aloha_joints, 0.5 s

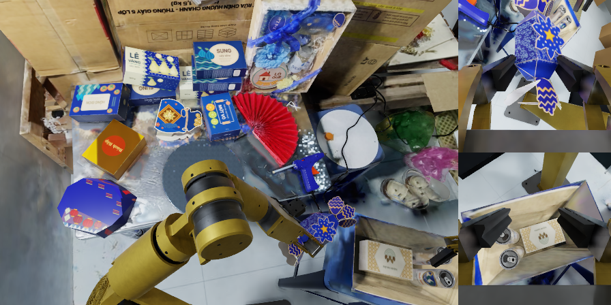R joints -129 -15 134 -93 132 106 -110, 268 -450 115, -42 33 -84, 58 81 3, 70. L joints 12 101 -58 -63 -67 99 -19, 391 -55 205, -17 -63 -76, -78 -38 50, 55. Camera 353 207 850, 36 -15 -92, -11 -99 12
[0.211, 1.762, -1.011, -1.093, -1.163, 1.736, -0.326, 0.60, -2.248, -0.269, 2.342, -1.623, 2.305, 1.845, -1.925, 0.77]

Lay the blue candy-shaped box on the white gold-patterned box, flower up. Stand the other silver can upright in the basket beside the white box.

[0.212, 1.766, -1.009, -1.094, -1.163, 1.735, -0.330, 0.52, -2.337, -0.595, 2.378, -1.439, 2.618, 1.682, -1.740, 0.88]
